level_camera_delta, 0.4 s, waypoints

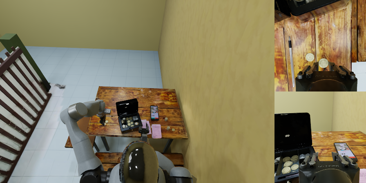R 89 1130 615, 4 30 95, 100 0 -4, 39. L -292 1212 645, 0 100 0, -7 0 -100, 28. Camera 1252, 2 75 66, 100 -3 0

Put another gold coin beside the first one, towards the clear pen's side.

R500500500500500500501 L496518503501500500472
